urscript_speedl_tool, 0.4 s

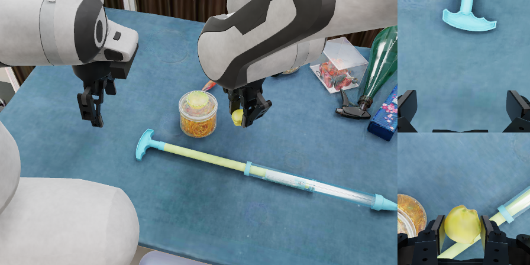R 84 604 550, -1 100 1, 54 1 -84, 34. L -197 609 571, 0 100 0, -15 0 -99, 85. Camera 722, 0 77 64, 100 0 0

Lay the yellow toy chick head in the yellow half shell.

speedl(in_tool([-0.045, -0.123, -0.018, 0.00, 0.01, 0.24]), a=5) # right
rq_move(254) # right
speedl(in_tool([0.000, 0.000, 0.000, 0.00, 0.00, 0.00]), a=5) # left
rq_move(0) # left
